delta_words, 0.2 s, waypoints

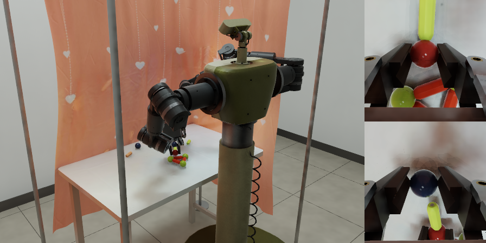R -42 828 1915, -17 98 -7, 97 16 -16, 33. L -39 831 1800, 12 97 22, 99 -14 8, 31. Camera 863, 0 34 94, 100 0 0

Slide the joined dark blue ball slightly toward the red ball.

R down 1 near 2 tipaway 0 close 7 L close 5
